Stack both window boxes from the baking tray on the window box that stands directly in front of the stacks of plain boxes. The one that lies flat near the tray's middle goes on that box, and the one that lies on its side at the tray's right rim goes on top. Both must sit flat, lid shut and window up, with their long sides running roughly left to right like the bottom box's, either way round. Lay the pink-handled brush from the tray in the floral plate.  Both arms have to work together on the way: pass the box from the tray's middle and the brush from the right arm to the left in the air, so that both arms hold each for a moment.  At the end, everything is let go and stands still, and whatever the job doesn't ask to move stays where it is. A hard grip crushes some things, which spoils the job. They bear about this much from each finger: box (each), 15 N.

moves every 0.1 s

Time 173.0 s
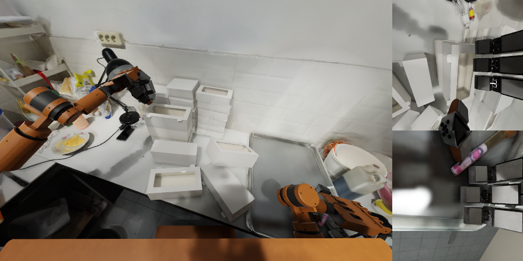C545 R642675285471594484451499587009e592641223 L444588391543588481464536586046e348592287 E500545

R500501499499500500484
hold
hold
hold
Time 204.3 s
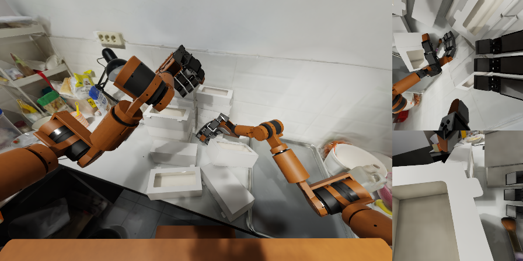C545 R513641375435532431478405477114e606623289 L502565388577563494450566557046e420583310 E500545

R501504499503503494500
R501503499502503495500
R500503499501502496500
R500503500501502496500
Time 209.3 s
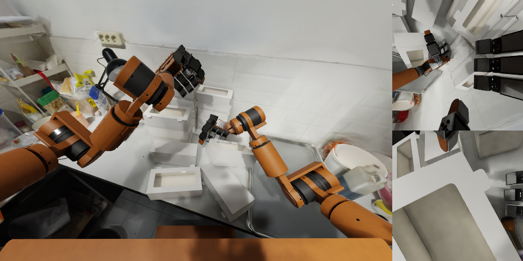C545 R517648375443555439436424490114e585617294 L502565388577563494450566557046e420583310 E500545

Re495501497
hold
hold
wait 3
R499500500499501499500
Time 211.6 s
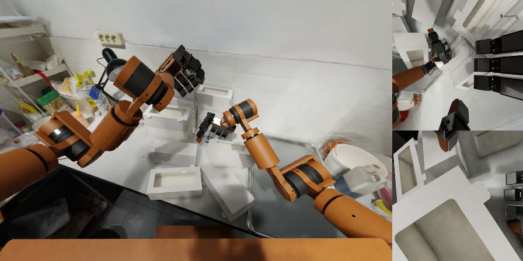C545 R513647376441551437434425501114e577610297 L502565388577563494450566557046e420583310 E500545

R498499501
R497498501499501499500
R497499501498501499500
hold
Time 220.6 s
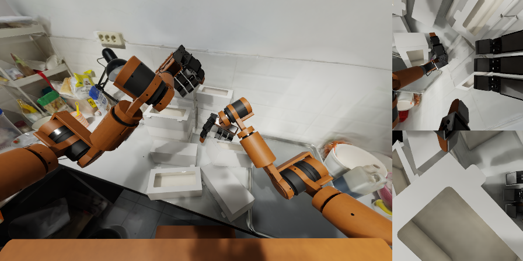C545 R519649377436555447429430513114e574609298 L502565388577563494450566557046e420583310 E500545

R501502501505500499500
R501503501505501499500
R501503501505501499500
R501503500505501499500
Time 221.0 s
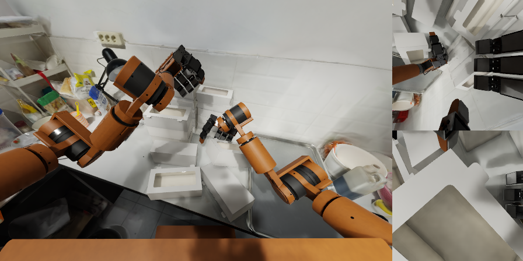C545 R519650377436559451429430509114e575612295 L502565388577563494450566557046e420583310 E500545

R501503500505501499500
R501502500
R501502501503500500500
R501501502504501500500
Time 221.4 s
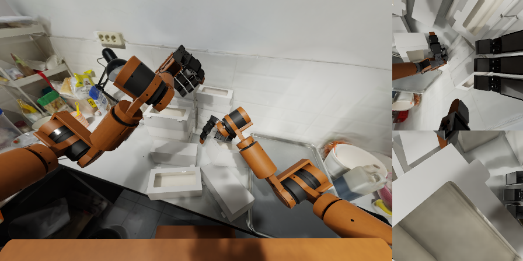C545 R519651377436562456429430506114e576615293 L502565388577563494450566557046e420583310 E500545

R501503501504501499500
R500503501504501499500
R500502501505501499500
R501502501505501499500
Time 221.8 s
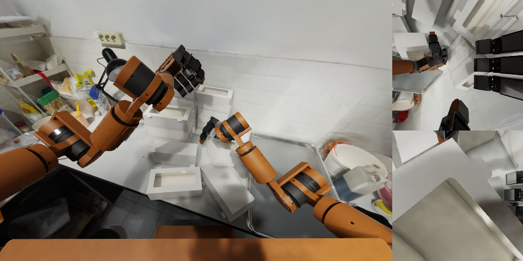C545 R519652378436566461428431502114e577617291 L502565388577563494450566557046e420583310 E500545

R501503501504501499500
R500503501
R500502500502499499500
R500502500502498498500
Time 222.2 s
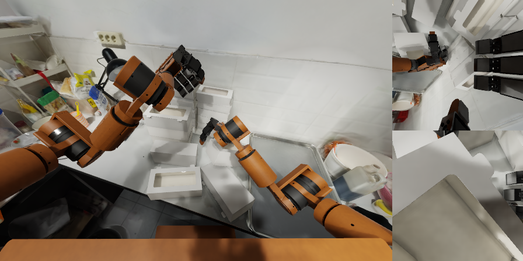C545 R519653378437568464427432499114e577619290 L502565388577563494450566557046e420583310 E500545

R501503500501498498500
R501503500501498498500
R501503500
R500503500501498498500
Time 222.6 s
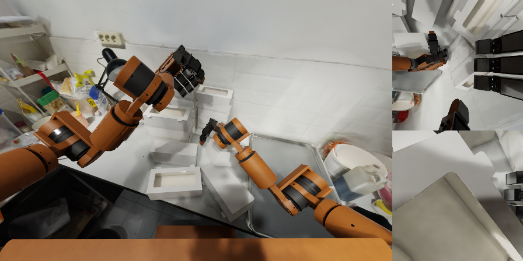C545 R519653378439570463425433496114e578620289 L502565388577563494450566557046e420583310 E500545

R500502500501498498500e506499503
R500502500501498498500e506499503
R500502500501498498500
R500503501501498498500
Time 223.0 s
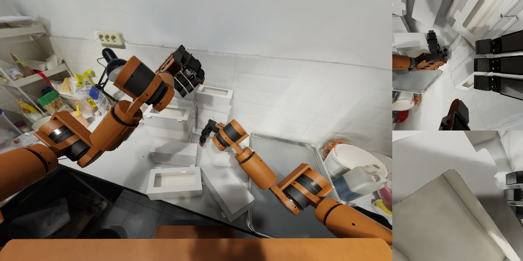C545 R519655378442573463424436493114e580620290 L502565388577563494450566557046e420583310 E500545

R500502500
R500500500
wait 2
R500499500500501501500
R500498499499502501500
R500498499498502501500
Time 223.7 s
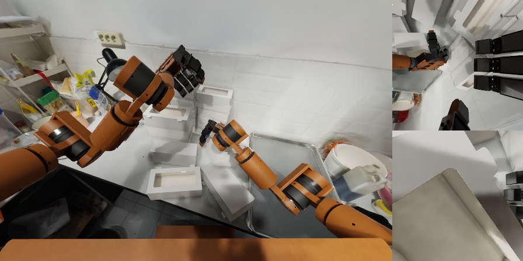C545 R519655378442573463423436494114e580620290 L502565388577563494450566557046e420583310 E500545

R500498499
R499497499498501501500
R499498499498502501500
R499497499498502501500
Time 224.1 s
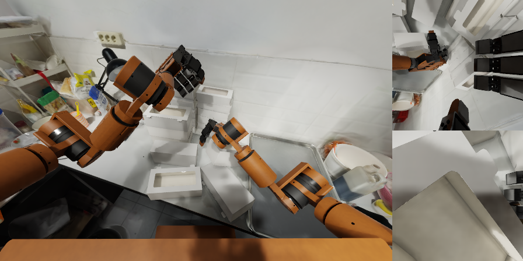C545 R519654377441571462424435497114e579619291 L502565388577563494450566557046e420583310 E500545

R499498499
R499500500
R500502500
R500502500
R500502500
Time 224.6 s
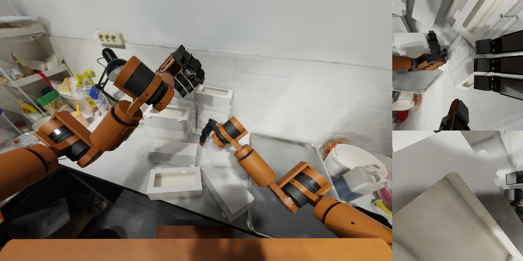C545 R519654377440571462424435498114e578618291 L502565388577563494450566557046e420583310 E500545

R500502500
R500502500
R500502500
R499502500
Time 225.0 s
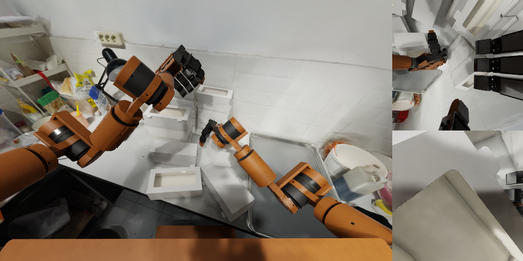C545 R519655377440570462424435498114e578618291 L502565388577563494450566557046e420583310 E500545

R500502500
R500502500
R500500500
R500500500
hold
R500499500
R500498500
hold
R500499501
R501499501501499500500
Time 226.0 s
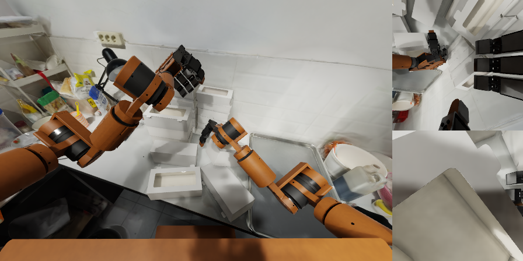C545 R519655377440571462424435498114e578618290 L502565388577563494450566557046e420583310 E500545

R501498502
R501499502
R500500501501499499500
R500501501502498498500
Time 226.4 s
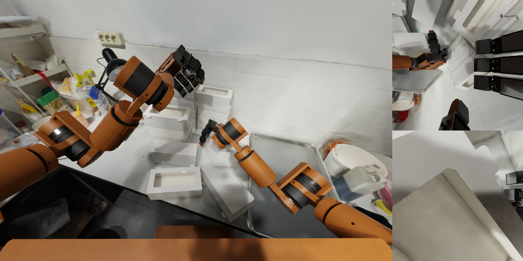C545 R519655378441571462424435496114e579619290 L502565388577563494450566557046e420583310 E500545

R501502500502498498500
R501502500502498499500
R501502500502498499500
R501503501501498498500
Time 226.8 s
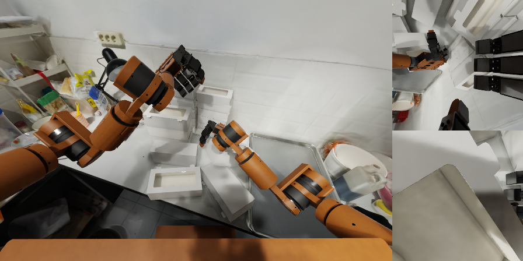C545 R519656378444573462423437492114e580620290 L502565388577563494450566557046e420583310 E500545

R501502501501498498500
R500501500501498499500
R501502500501498499500
R501502500501498498500
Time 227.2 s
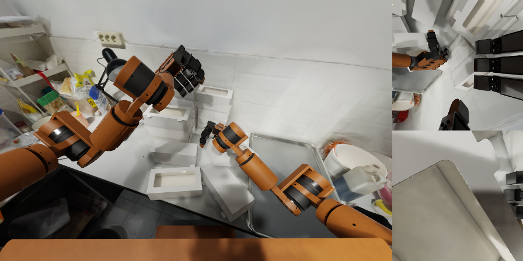C545 R520657378446575461422439489114e581620290 L502565388577563494450566557046e420583310 E500545

R501502501501498498500
R501502501501497498500
R501502500501497498500
R501502500
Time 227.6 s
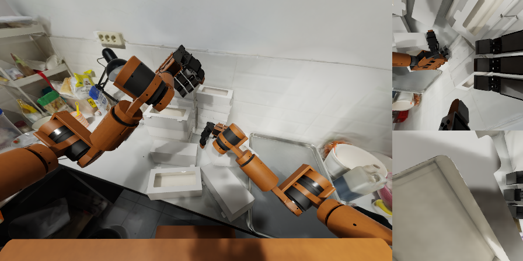C545 R520658378450577460420441485114e582621289 L502565388577563494450566557046e420583310 E500545

R501502500500499499500
R501502500500498498500
R501501501500497498500
R501501501500497498500
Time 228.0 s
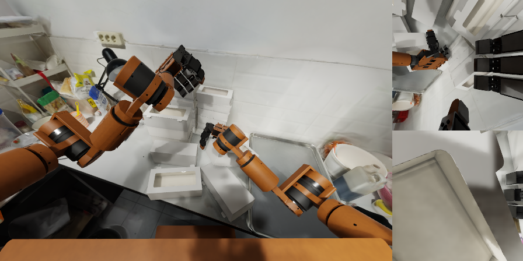C545 R520659378454578459420443483114e583621289 L502565388577563494450566557046e420583310 E500545

R501502500500497498500
R501502500500497498500
R501502501499498498500
R502502501499498497500
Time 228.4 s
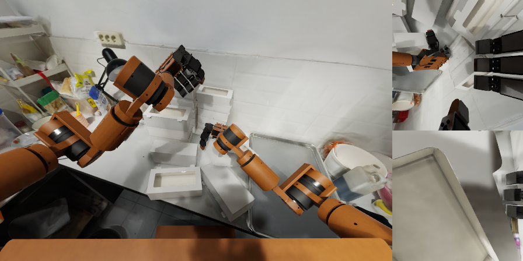C545 R521660378457579457419445480114e583621290 L502565388577563494450566557046e420583310 E500545

R501501500500497497500
R501501500
hold
hold
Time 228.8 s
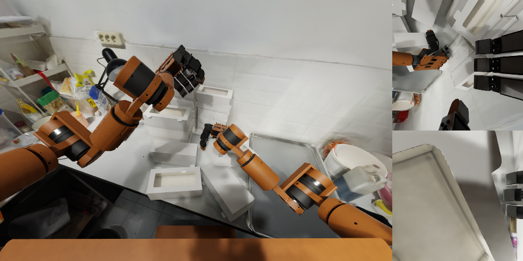C545 R521660378461581456418448478114e584621290 L502565388577563494450566557046e420583310 E500545

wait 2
R500499500499501500500
R499498499
R498497500499502501500
R500497500499503501500
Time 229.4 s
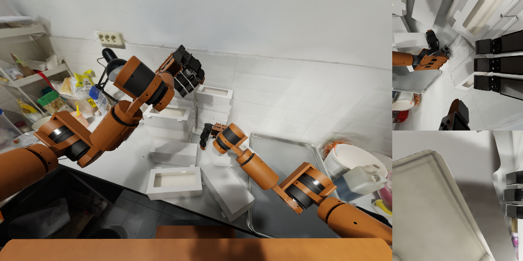C545 R521660378460580455418447480114e583620291 L502565388577563494450566557046e420583310 E500545

R500498499499502501500
R499498499499502501500
R499498500
R500498500499502501500
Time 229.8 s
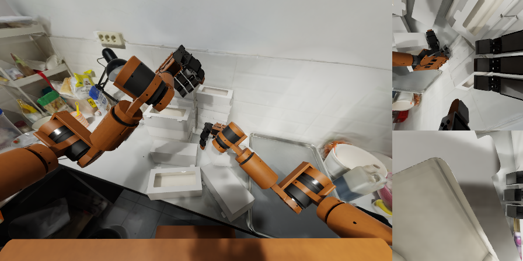C545 R521659378457579455418446482114e582620291 L502565388577563494450566557046e420583310 E500545

R500497500498503501500
R499497499498502501500
R499497500499502501500
R500498500499503501500
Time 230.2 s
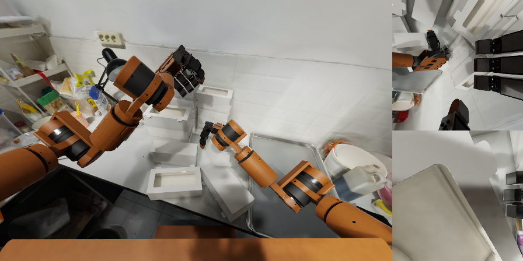C545 R520658378455577455418444486114e580618292 L502565388577563494450566557046e420583310 E500545

R499498499
R499498499499502500500
R500498500498503499500
R501497500497504499500
